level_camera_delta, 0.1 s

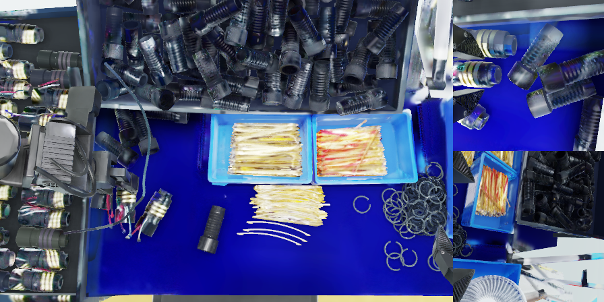R 383 769 37, -16 57 81, 98 2 18, 103. L -206 925 100, 17 98 -11, 99 -17 -1, 41. Camera 975, 0 98 18, 100 0 0

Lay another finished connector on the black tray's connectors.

L506511498500500500499
